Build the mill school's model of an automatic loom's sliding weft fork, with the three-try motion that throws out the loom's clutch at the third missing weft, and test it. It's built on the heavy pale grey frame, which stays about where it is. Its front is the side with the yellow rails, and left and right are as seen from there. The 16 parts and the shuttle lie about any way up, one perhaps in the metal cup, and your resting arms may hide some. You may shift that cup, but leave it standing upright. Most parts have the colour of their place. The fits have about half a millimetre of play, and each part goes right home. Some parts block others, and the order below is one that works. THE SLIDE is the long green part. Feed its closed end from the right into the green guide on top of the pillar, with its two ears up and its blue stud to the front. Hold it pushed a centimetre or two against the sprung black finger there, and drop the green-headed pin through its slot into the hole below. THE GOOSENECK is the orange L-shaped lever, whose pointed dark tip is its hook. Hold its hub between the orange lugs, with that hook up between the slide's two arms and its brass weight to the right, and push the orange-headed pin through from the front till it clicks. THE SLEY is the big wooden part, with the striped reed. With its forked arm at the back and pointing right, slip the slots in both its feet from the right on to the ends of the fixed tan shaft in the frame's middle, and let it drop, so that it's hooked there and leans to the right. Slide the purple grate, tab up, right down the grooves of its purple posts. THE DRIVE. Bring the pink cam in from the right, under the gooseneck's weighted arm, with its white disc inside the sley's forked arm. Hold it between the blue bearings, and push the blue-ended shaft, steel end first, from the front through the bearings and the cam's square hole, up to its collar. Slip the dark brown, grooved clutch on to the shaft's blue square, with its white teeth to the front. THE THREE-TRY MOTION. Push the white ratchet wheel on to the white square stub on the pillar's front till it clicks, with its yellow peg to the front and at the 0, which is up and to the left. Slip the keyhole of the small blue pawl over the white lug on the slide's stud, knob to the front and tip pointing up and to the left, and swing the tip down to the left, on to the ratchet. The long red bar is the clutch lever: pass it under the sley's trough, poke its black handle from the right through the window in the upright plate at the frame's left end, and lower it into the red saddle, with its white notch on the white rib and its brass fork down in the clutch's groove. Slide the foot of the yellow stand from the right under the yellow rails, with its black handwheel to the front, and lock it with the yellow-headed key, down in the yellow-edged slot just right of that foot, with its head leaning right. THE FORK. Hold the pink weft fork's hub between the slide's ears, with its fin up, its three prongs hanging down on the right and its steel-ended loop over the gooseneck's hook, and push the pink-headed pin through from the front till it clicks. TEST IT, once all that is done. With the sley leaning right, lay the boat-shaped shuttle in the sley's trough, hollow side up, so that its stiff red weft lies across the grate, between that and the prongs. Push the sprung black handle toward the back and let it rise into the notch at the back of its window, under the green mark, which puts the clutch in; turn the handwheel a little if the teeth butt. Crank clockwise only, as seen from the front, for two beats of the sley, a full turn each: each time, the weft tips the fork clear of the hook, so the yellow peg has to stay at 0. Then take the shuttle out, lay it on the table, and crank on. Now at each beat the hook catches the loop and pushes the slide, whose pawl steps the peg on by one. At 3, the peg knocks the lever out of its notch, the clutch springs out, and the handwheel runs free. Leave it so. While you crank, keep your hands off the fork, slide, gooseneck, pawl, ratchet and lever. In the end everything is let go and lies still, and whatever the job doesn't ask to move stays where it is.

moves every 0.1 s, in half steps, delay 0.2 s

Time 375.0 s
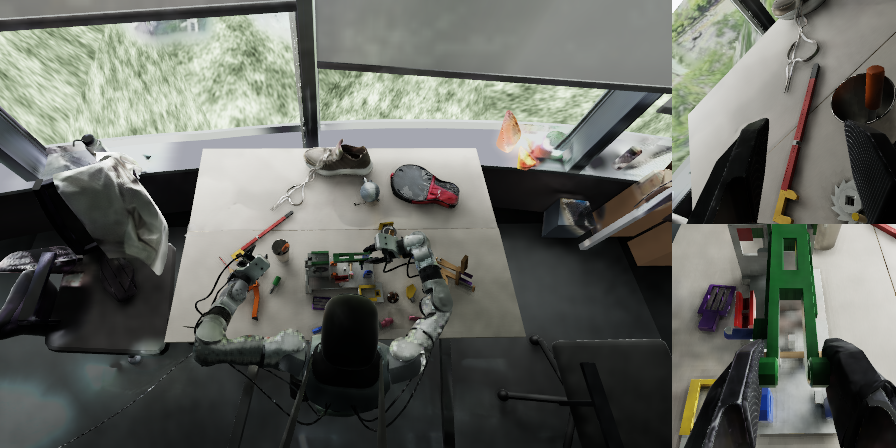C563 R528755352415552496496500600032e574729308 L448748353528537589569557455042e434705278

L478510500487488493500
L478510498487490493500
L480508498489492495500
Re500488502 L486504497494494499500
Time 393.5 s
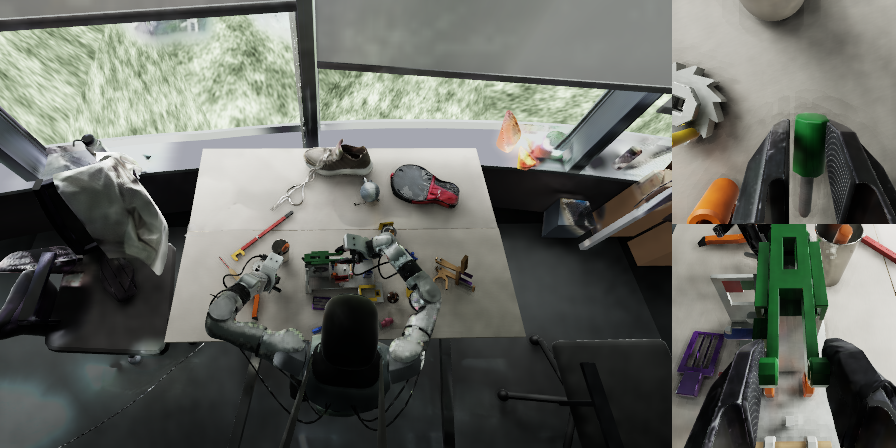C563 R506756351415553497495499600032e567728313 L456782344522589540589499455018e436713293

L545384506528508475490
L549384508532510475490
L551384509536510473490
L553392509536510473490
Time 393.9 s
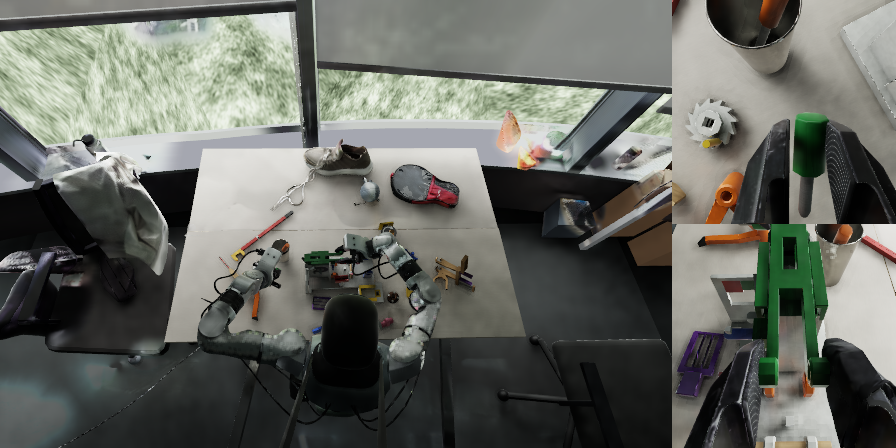C563 R506756351415553497495499600032e567728313 L461761345532578554588497452018e435706283

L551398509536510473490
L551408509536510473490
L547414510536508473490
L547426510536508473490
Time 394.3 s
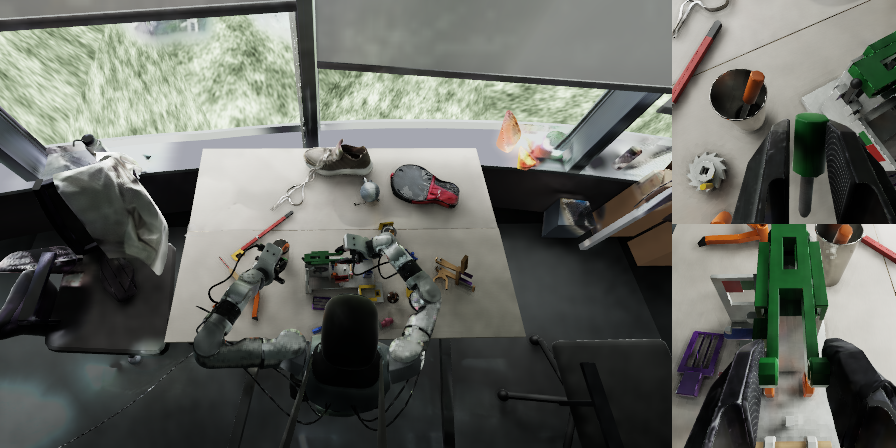C563 R506756351415553497495499600032e567728313 L468743347545559567585496447018e435703276

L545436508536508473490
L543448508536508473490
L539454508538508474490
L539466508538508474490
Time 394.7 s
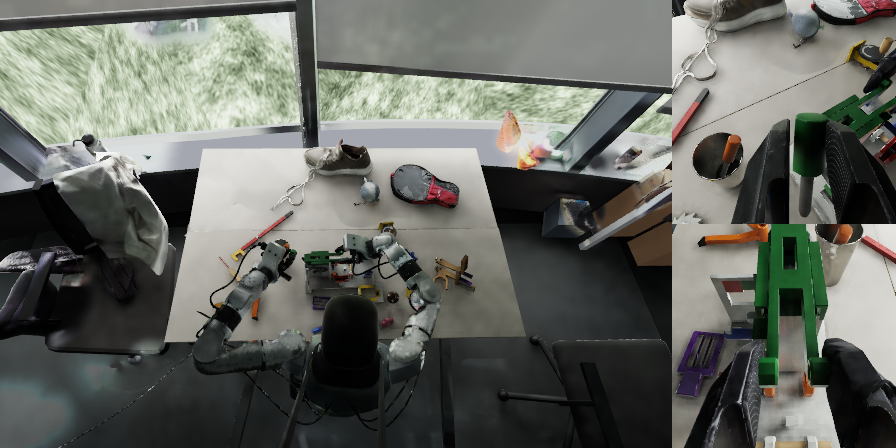C563 R506756351415553497495499600032e567728313 L476732348557535575581494441018e435703274

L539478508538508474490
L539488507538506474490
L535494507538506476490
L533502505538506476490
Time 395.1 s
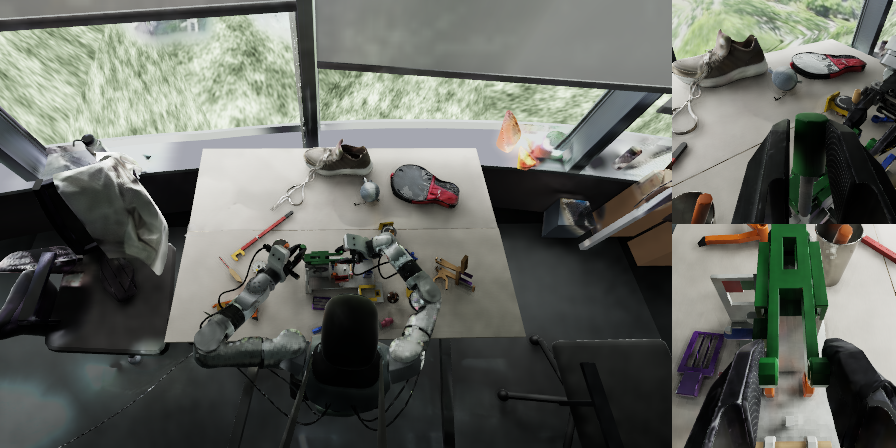C563 R506756351415553497495499600032e567728313 L483729349564510576577495436018e435706280

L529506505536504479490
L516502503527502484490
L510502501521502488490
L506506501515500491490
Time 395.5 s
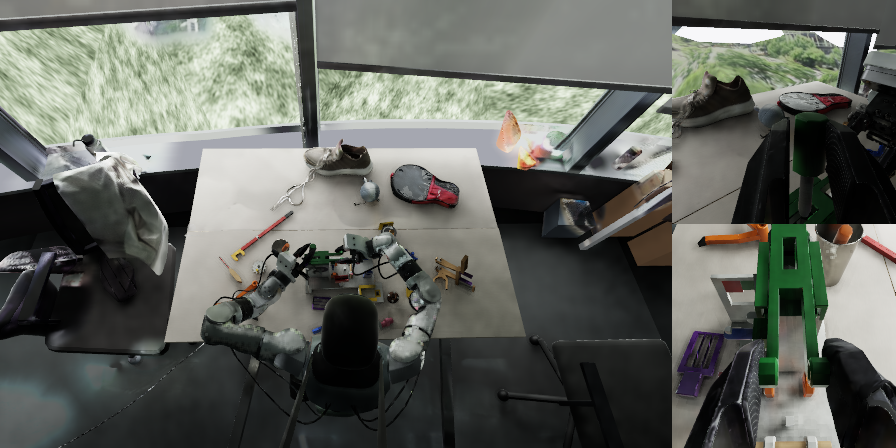C563 R506756351415553497495499600032e567728313 L489731350566487574574499433018e435714292

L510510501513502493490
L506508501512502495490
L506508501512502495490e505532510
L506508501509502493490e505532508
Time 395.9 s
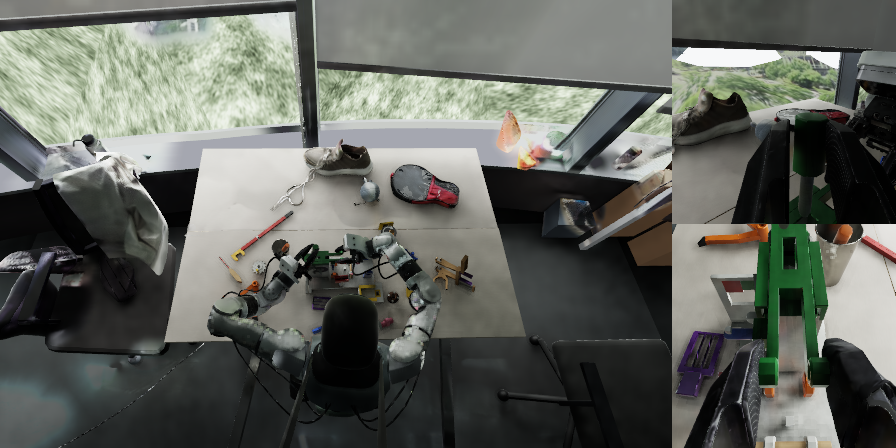C563 R506756351415553497495499600032e567728313 L490734350566479572574501432018e437719296

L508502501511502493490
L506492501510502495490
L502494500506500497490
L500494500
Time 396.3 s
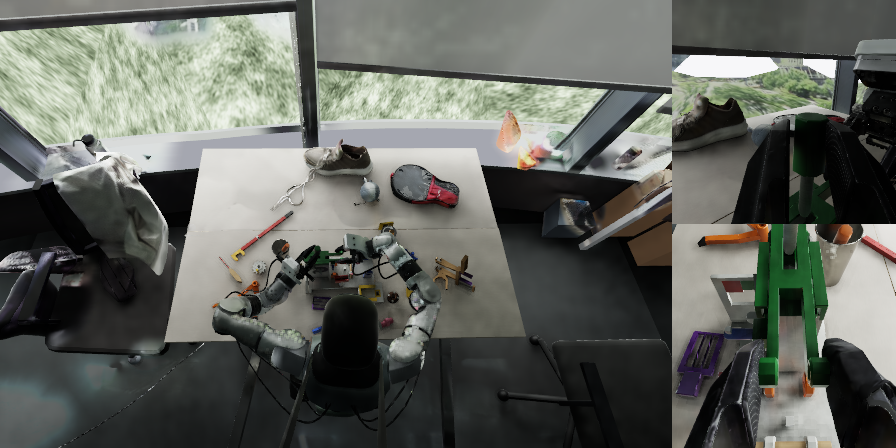C563 R506756351415553497495499600032e567728313 L491736351567474570573502432018e438724298

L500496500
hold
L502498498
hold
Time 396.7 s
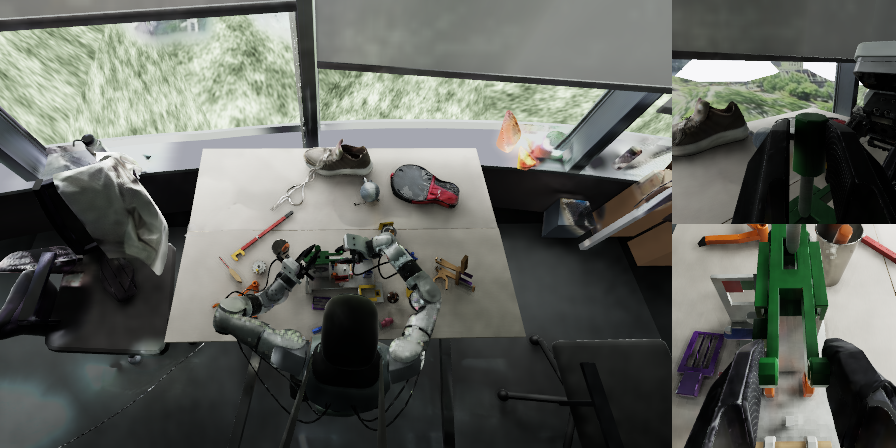C563 R506756351415553497495499600032e567728313 L491736351566473570573503432018e438724298

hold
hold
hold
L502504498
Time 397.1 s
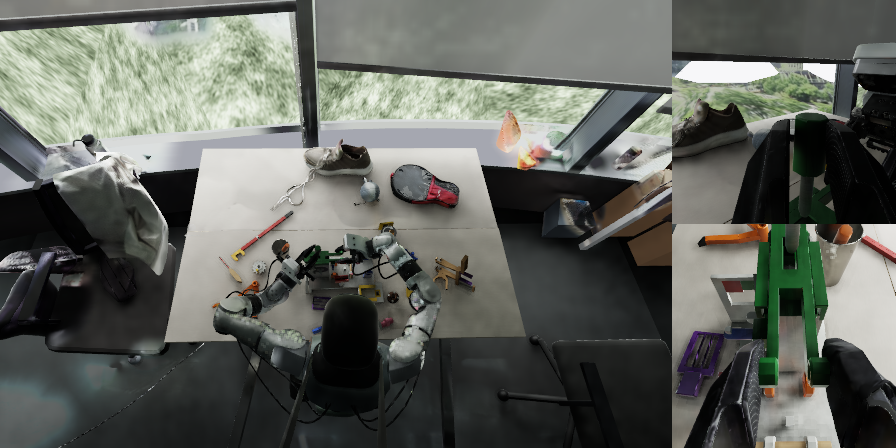C563 R506756351415553497495499600032e567728313 L491735351566473570573502432018e438725298

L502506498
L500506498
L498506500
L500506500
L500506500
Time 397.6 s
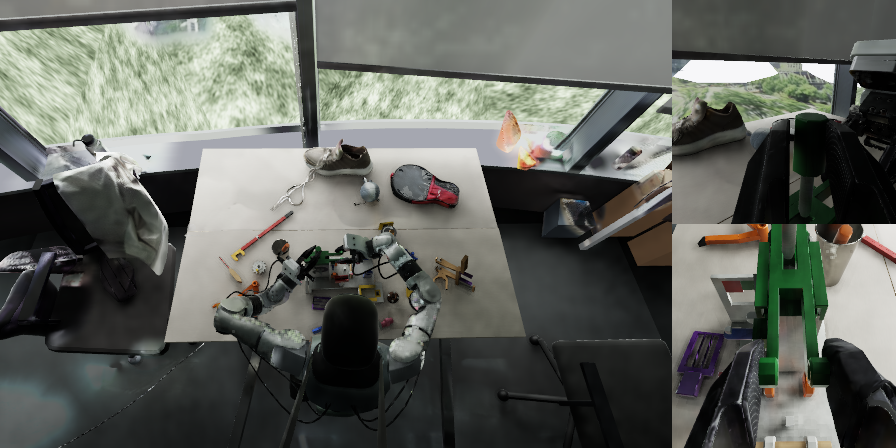C563 R506756351415553497495499600032e567728313 L492736350566473570573502432017e438725298

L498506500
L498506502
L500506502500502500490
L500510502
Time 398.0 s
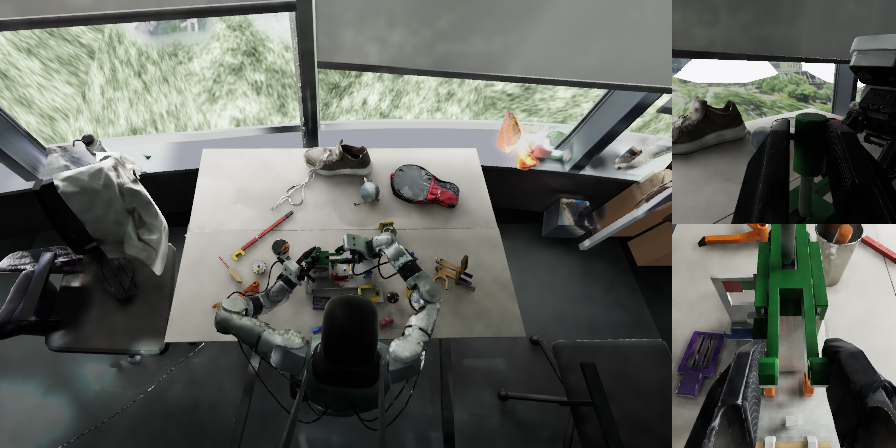C563 R506756351415553497495499600032e567728313 L492737350566473570573502432017e438726299

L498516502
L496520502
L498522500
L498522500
